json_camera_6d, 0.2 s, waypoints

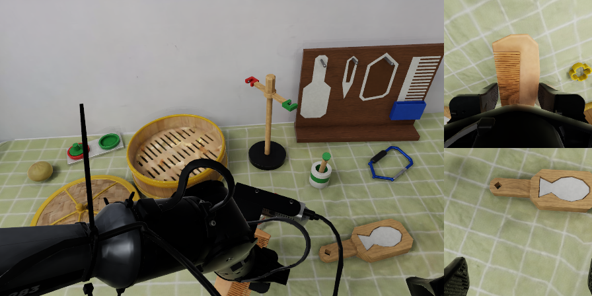R 255 144 356, -14 20 97, 95 -26 19, 75. L 27 175 473, 17 48 86, -91 -25 32, 54. Camera 539, -7 -71 -70
{"right": {"position": [0.255, 0.144, 0.356], "rotation": [-0.291, -0.944, 0.156, 0.947, -0.261, 0.187], "gripper": 0.075}, "left": {"position": [0.027, 0.175, 0.473], "rotation": [-0.368, 0.841, -0.397, -0.914, -0.249, 0.319], "gripper": 0.054}}

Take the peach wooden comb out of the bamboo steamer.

{"right": {"position": [0.255, 0.144, 0.356], "rotation": [-0.291, -0.944, 0.156, 0.947, -0.261, 0.187], "gripper": 0.075}, "left": {"position": [0.056, 0.182, 0.474], "rotation": [-0.373, 0.850, -0.372, -0.907, -0.250, 0.340], "gripper": 0.043}}
